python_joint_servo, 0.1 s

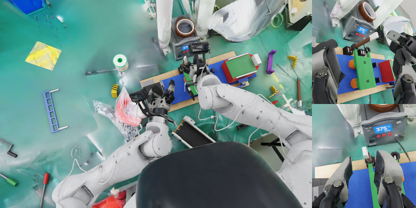R joints -44 -38 33 -115 -22 56 27, 521 -204 211, 83 3 -56, -5 -99 -14, 31. L joints 56 -72 -18 -106 -5 42 34, 439 -73 223, 90 -39 -22, -12 -68 72, 70. Camera 193 25 1044, 21 -5 -98, -25 -97 0
right.servo_j([-0.767, -0.659, 0.572, -2.008, -0.382, 0.985, 0.471])
right.gripper.move(0.031)
left.servo_j([0.969, -1.264, -0.311, -1.842, -0.084, 0.740, 0.593])
left.gripper.move(0.070)

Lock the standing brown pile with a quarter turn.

right.servo_j([-0.716, -0.734, 0.642, -1.944, -0.488, 1.001, 0.771])
left.servo_j([0.970, -1.264, -0.311, -1.841, -0.082, 0.739, 0.594])
